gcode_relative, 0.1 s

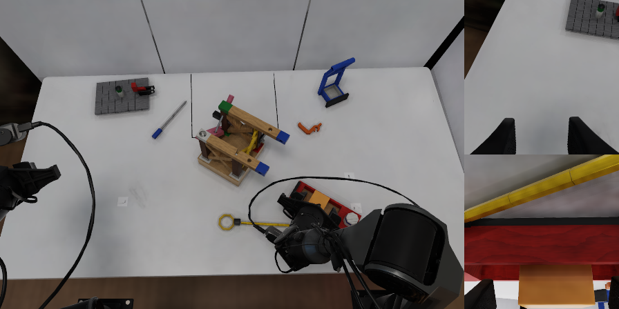R 242 -194 44, 58 -42 -70, 58 82 -1, 70. L 240 378 312, 66 20 -72, 29 -96 0, 32. Camera 1 4 861, 43 1 -90, -3 -100 -2

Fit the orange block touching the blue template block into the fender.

T1 G91 G1 X-0.1 Y-0.3 Z-0.3 A0.0 B0.0 C0.0 S70.3
T2 G91 G1 X0.0 Y0.0 Z0.0 A0.0 B0.0 C0.0 S32.7
